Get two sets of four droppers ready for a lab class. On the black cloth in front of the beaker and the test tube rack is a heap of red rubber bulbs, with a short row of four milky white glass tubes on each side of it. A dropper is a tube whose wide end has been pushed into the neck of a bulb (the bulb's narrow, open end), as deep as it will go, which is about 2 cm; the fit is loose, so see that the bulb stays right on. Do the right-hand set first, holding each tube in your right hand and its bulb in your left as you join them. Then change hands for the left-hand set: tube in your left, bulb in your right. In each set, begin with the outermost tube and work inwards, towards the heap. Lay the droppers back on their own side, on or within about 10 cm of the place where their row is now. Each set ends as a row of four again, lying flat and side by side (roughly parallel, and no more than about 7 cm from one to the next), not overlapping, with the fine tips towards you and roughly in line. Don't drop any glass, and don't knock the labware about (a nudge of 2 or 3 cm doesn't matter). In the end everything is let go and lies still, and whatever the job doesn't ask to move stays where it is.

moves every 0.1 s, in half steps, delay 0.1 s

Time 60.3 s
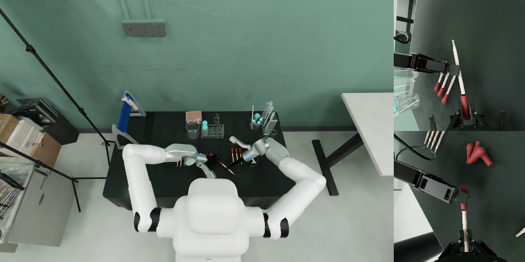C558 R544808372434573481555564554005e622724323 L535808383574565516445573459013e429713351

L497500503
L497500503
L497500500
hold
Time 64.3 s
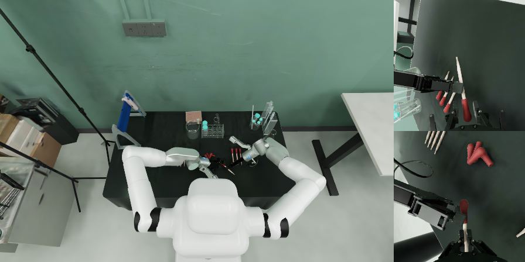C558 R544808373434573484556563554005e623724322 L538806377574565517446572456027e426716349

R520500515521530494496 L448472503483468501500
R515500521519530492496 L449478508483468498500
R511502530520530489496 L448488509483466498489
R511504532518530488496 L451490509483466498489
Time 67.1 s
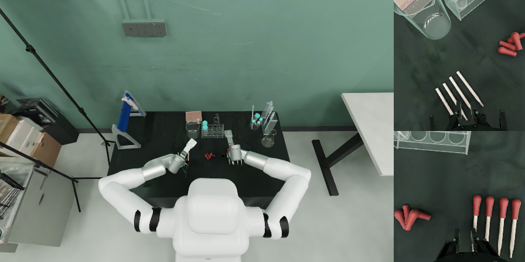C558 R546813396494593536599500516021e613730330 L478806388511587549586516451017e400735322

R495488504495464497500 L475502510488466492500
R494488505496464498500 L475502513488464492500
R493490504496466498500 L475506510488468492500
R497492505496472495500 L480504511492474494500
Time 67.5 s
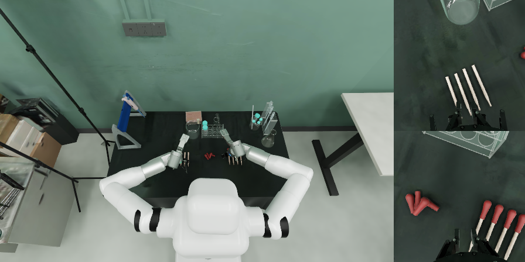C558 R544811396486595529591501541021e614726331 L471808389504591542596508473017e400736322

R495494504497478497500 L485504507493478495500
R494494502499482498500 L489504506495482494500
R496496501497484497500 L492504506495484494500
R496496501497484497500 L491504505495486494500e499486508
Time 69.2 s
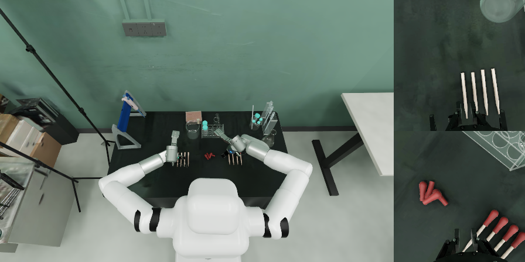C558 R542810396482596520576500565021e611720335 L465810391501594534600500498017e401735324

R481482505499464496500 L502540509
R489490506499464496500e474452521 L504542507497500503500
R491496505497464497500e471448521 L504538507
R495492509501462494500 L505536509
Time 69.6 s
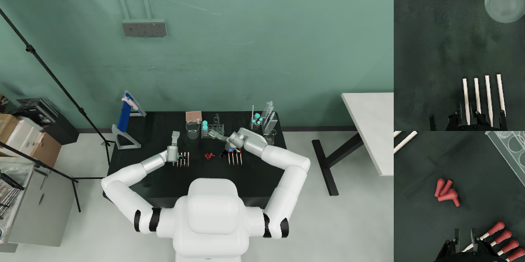C558 R537807396479597513556501583021e606714338 L465816394500594534600501498017e403737325

R494492508501464494500 L503528503e509498511
R493494504499464496500 L503520500e506496511
R491496505499464496500 L504510502
R492496506501464494500 L504508502
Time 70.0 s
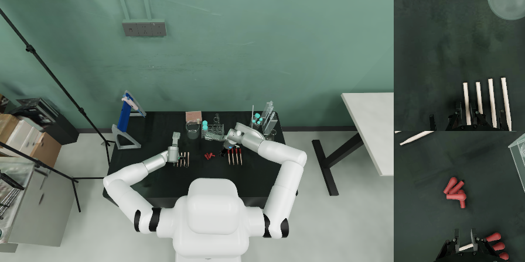C558 R535806397478597506532501595021e600707342 L465821395500594534600501498017e404737326

R491496505501464494500 L504504499
R491496505501462494500 L503504497
R491498505501462494500 L503504497
R491498505502464496500 L503504497
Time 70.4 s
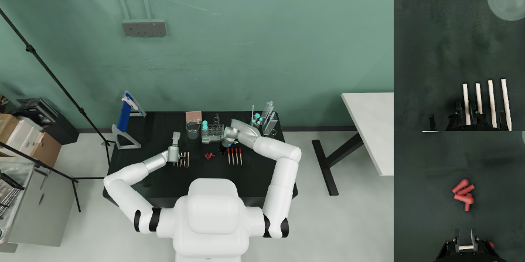C558 R533806397481598501505500600021e593704345 L465821396500594534600501498017e404737327

R490498503502464496500 L503504497
R490498503501464494500 L502504499
R488498504501464494500 L500504497
R488498504502464496500e478510508 L500504497
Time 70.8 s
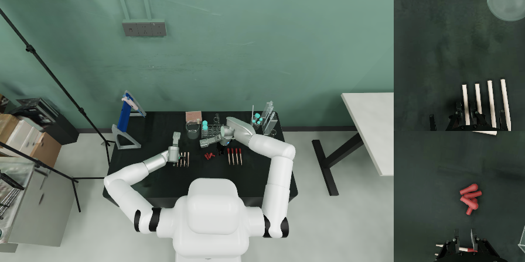C558 R531805397484599496478500598021e587703347 L465821396500594534600501498016e405737327

R490498503502464496500e482512507 L500504497e499490506
R484500500500464497500 L500502497e499490506
R484500500500464497500 L499502496
R488502502502464499500 L499504496
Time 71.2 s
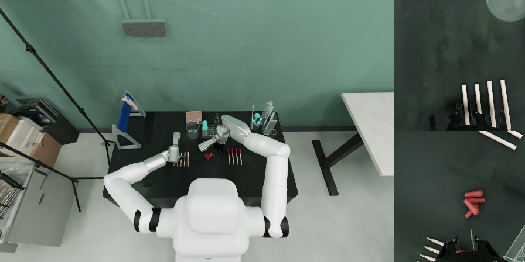C558 R529804398488599494453500588021e582704348 L466821396500594534600501498015e405736328

R490502500503464497500 L499502496
R490502500502464496500 L500502497
R487500500502462496500 L500502497
R488502504503464497500 L500502497
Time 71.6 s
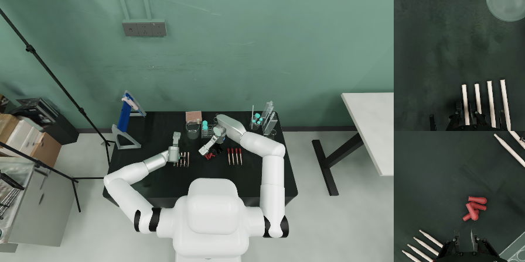C558 R527804398492599493431500572021e577704349 L466821396500594534600501498015e405736327

R488502502503464497500 L500502497
R488502502503464497500 L500502497
R486504501502472499500
R484504503502482499500e487516503 L500502497
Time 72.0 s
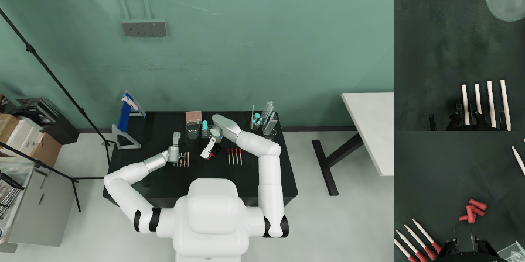C558 R525804399496600493414500552021e573704349 L466821396500594534600501498015e405736327

R486506501502484499500e490518503 L500502497
R480506498500484500500 L500502497
R483506498500486500500 L500502497e499488506
R489504499500494500500 L500502497e499488506
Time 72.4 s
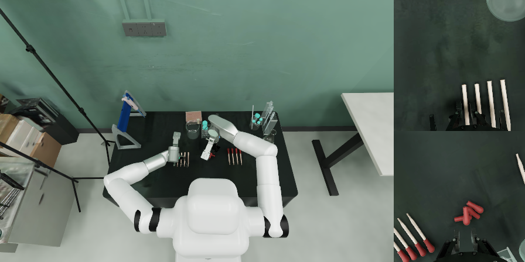C558 R522805400498600494409500541021e571706350 L466821396500594534600501498015e405736328

R496502498
hold
L500502497
L500502497
L500502497
L500502497
L500502497
L500502497
L500502497
L500502497
L500502497
L500502497
R498514501500496500500 L500504497500500500485
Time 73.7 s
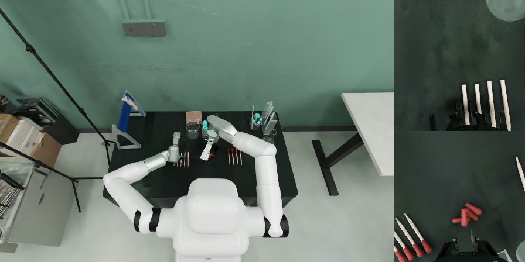C558 R521805399498600494408500540021e569707350 L466821396500594534600501498015e404735328

R498528501500494500500 L500506497500500500485
R497538497500492500500 L499504498500500500492
R497540497500492500500 L498504501500500500495
R499538496 L498496501500500500495
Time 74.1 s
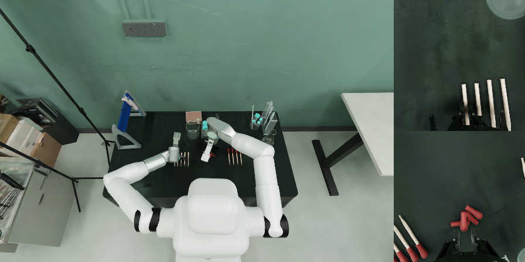C558 R521810400497600494407499536021e568710350 L466822395500594534600501498005e404735328

R499534496 L499490498500500500495
R500526497e500528500 L505470493499508493495
R500518497e502524499 L509452492500516484495
R497512497 L512446490502518480495
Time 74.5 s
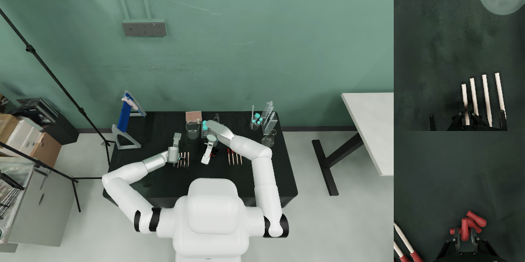C558 R521816399498600494406500535021e567714350 L467819393505595532600497493005e403734327

R501506502 L516454485502520480495
R501504502500500500479 L521464478500520482495
R497502500500500500479 L521468478500518482495
R499502498500498500487 L522474477498518481495
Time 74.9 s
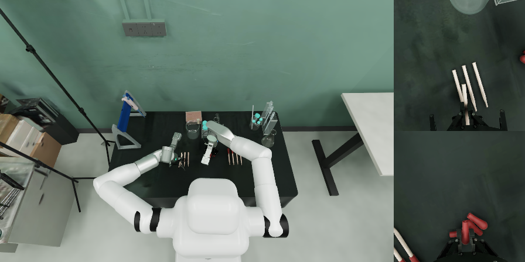C558 R521817399497600494407500536013e568716350 L472813388523593528596483478005e397729322

R500502500500498500488 L521478478498518481495
R499494498500498500488 L522482479498520481495
R499486498 L522486479496520483495
R495466497503506510490 L519490479495518484495
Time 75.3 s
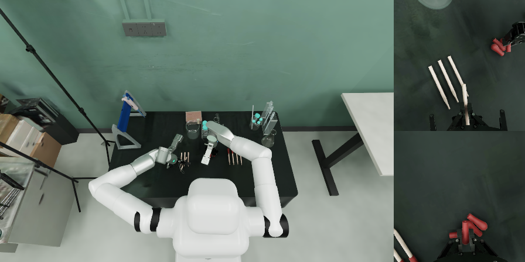C558 R520817399497600494406499535012e569715350 L478809381540589520588468465005e394727319

R492450496507514525490 L519490482495518484495
R488450492510516531490e594470488 L517492483495518484495
R485458484510516531490e590482484 L517494483492518484495
R474474475510514531490 L519498482492518484495
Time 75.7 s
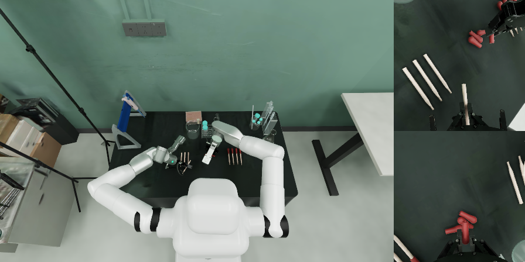C558 R517809397480598500412482543012e581710348 L483808376553584508577455455005e394727318

R476482473511514530490 L523498487492520484495
R474492472511514530490 L525496487490520485495
R477498472513514528490 L525496490491520486495
R479504471513514528490 L527496496491520486495
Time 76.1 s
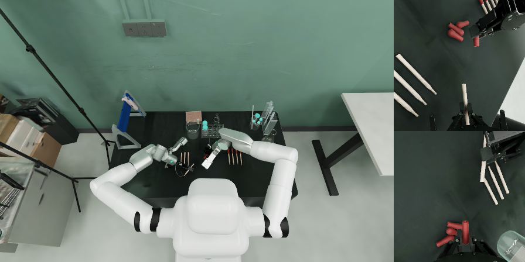C558 R511806393460591512423459549012e595710344 L488808371563577493565443449005e396728321

R479506471511512527490 L527498501490520485495
R489508480505508516490 L518496506495512491495
R490508482507506515490 L506498508
R487504487511508517490 L504496507
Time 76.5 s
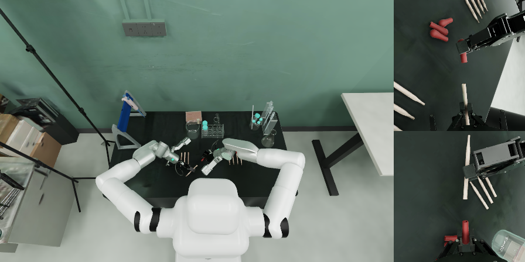C558 R507806389447581523435443551012e603714341 L492808369567572481554435447005e400729326

R489508480507508515490 L502496506e502486509
R494506487504504507490 L502494506e500484510
R496506488506504508490 L501494507
R492504491509506511490 L504496505
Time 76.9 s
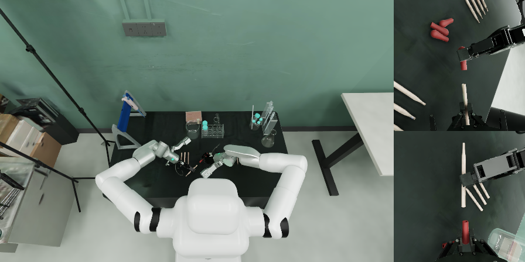C558 R505807387441575531443435550012e606717338 L492808370567572481554435447005e400728327

R492508484507506512490
R491506486509506514490
R496506488504504507490
R501508492
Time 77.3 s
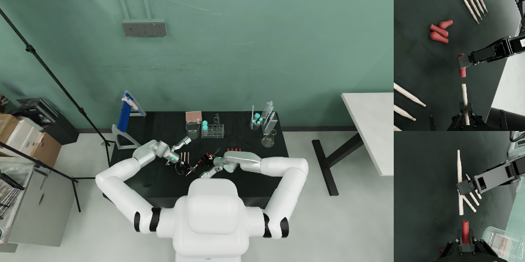C558 R503807386436567538452427548012e608721336 L492808370567572482554436446005e400728327

hold
hold
hold
R497500497502494496490
R495500494505490493490
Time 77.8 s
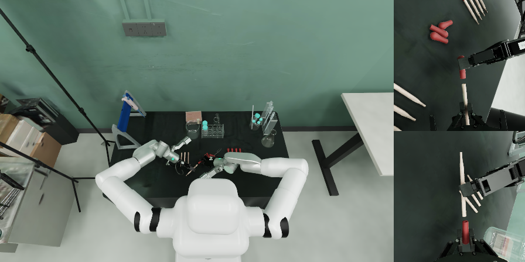C558 R503807385436567538451427548012e609721336 L492808370567572482554435446005e400728327

R491498495505492496490
R492498494
R492498494
R495500497
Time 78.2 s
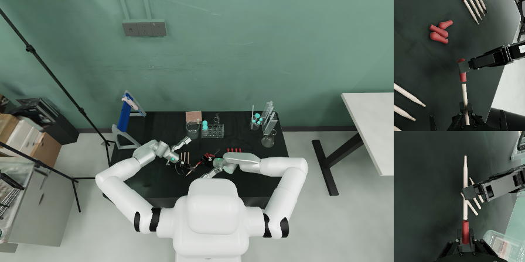C558 R502807384436568537448427545012e608721337 L492808370567572482554435446005e400727327

R495500497
R497500497
R496500495
R496500495
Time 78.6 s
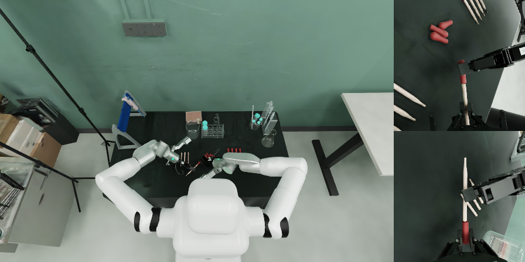C558 R502807384436568537448427545012e608721337 L492808370567572482554435446005e400727327

R496500495
R496500495
R493500495
R491502492
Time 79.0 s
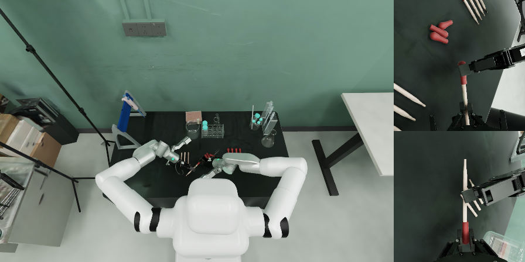C558 R501807383436568537448427545012e607721337 L492808370567572482554435446005e400727327

R490502490
R487500487
R488498489
R490498488
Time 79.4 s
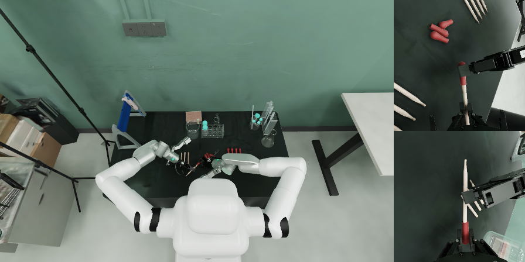C558 R501808383437568538448427545012e607721337 L492808370567572482554436446005e400727327

R491498489
R492498494
R496498498
R496498498
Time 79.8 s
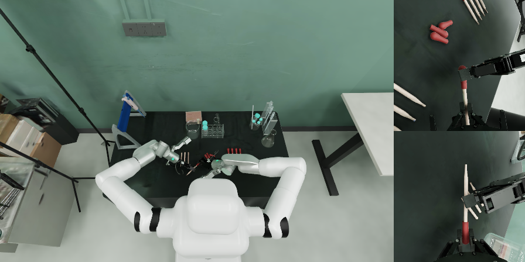C558 R500807382437568537448427545012e607721337 L492808370567572482554435446005e400727327

hold
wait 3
R492500494
R486500486
R483500483
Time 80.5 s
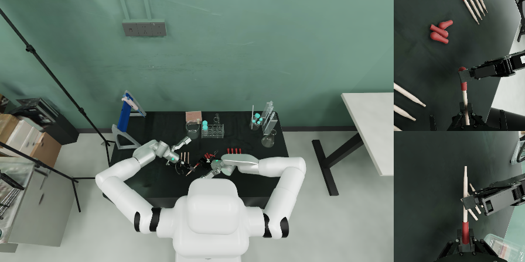C558 R499807381437568537448427545012e606721338 L492808370567572482554436446005e400727327

R482500481
R487500487
R491500492
R495498494500498500507
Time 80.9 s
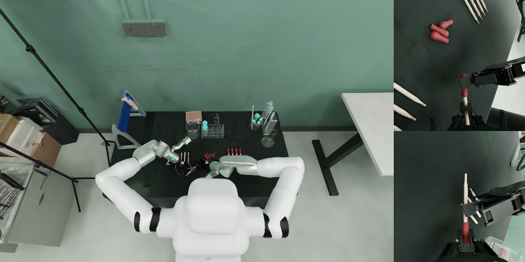C558 R498808379437568537448427545012e605722338 L492808370567572482554436446005e400727327

R495498494
R495498494
R495500494
R496500495
R496498495500500500516
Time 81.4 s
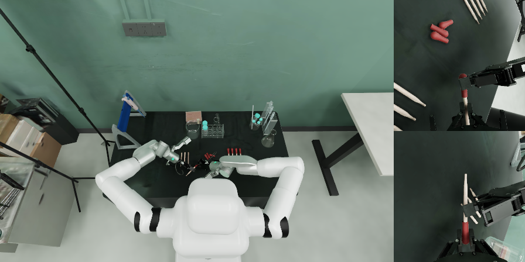C558 R497808379437568537448427544013e605722338 L492808370567572482554436446005e400727327

R496498495498500501516
R497500497500500500511
R506504508
R506502508
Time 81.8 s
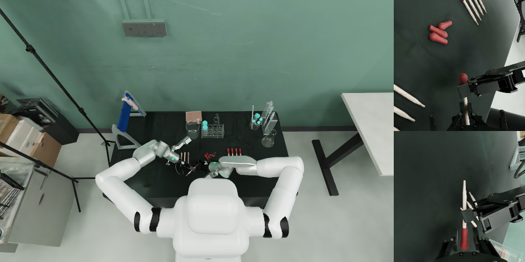C558 R496807378436568536448427544027e605722338 L492808370568571482554435446005e400727327

R505502503
R504502502
R509492492
R513482484
R528470490501486492500 L490500503508486504495
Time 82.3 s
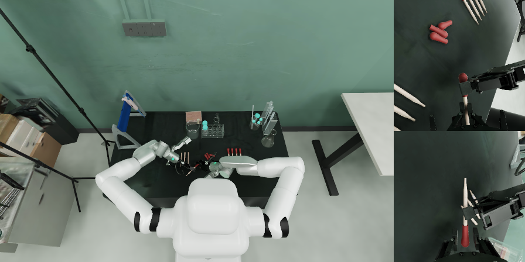C558 R497806377437568537448427544027e606721338 L492808370567572482554435446005e399727326

R541462500502474480500 L478500505518472506495
R546466525507472477500 L459502507520468509495
R539476532509472477500 L452504514520470509495e459482443
R538492537511472478494 L445504524520470512495
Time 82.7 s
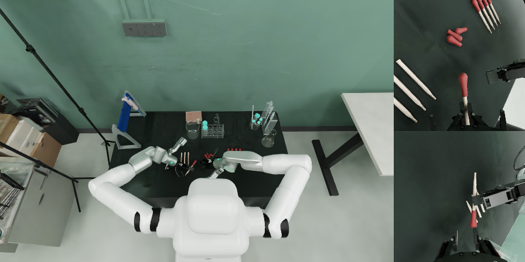C558 R505802377440576527432435533027e609712337 L488808373565576503567445449005e394727319

R529496533510470481494 L436508529517470515495
R525500531510470481500 L435508535515470516495
R521500529510470481500 L436508539515470519495
R512500518508482488500 L461506522509482511495
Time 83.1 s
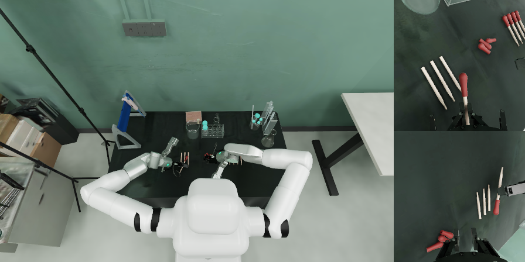C558 R511801382446582519418443512022e606706338 L476809381553581526582460459005e389724312

R511502517507482489500 L461508522507482512495
R511504514507472487500 L445514537508474519495
R508500516507480489500 L459508526504482515495
R507500515508480491500e489500506 L466512525501484514495
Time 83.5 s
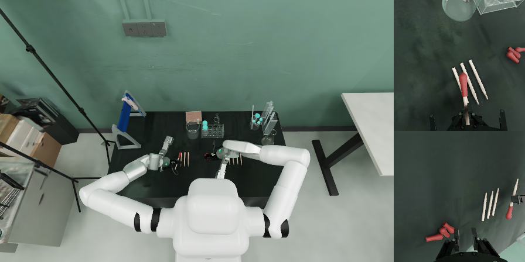C558 R513802385451586515413450497022e603704340 L466811387539584538591472470005e389724311

R509502511508470488500e488500507 L457518535501478523495
R509502514508466488500 L455524539497474525495
R506502513508466488500 L462526536495474525495
R509502514510466487500 L475528526490474526495
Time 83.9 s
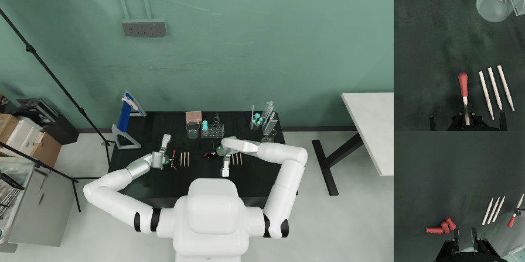C558 R515803388455589510413458475022e600703342 L457816393518589541598487486005e392726315

R507502512507466487500 L487526516489474524495
R507502512507466487500 L500516510494486512495e529528526
R506502513507464487500 L502510506e512518506
R506502511507464487500 L497510500
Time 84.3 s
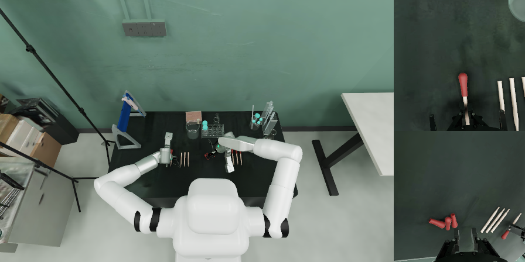C558 R517804390462592504419468451022e594702344 L455820396501593538600499500005e397731322

R504502512507466487500 L499506498
R506502511506466488500e472502510 L500500500500500500514
R507502512506466488500e469502510 L500498500500500500511
R506504513506466485500 L502490499500500500509
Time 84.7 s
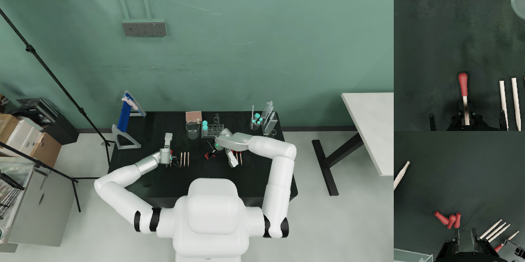C558 R519804392470595500431478431022e588701346 L454821396500593537600500500011e397732322

R507506512506466485500 L502482496
R507504515506466485500 L506466492
R511506517509466485500 L507456487
R509506521509466485500 L525454487
